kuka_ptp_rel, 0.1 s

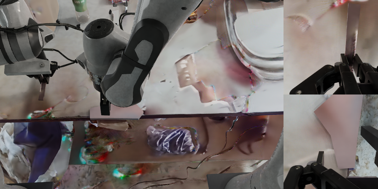R joints 28 34 15 -131 -31 164 -19, 349 71 74, 2 3 -100, -100 5 -2, 88. L joints -12 34 9 -136 -21 167 13, 469 310 50, -4 0 -100, -3 100 1, 17. Camera -108 0 833, 54 -5 -84, -5 -100 3

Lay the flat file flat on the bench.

R: PTP_REL {A1 0.23, A2 -0.02, A3 -0.14, A4 0.00, A5 -0.06, A6 0.04, A7 0.31}
R: GRIP(88.6)
L: PTP_REL {A1 -0.09, A2 0.12, A3 0.09, A4 0.07, A5 0.23, A6 0.03, A7 -0.15}
L: GRIP(0.3)
